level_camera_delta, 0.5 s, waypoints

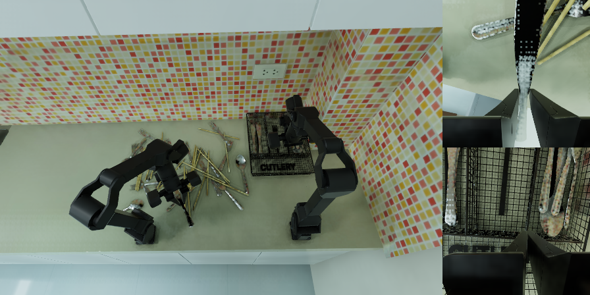R 257 807 521, 7 98 20, 99 -9 11, 0. L -169 817 283, 21 89 -40, 87 2 49, 9. Camera 896, -2 84 53, 100 3 0

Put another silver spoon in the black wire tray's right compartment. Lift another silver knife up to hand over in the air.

R495500535477418480502 L500500500501499499491
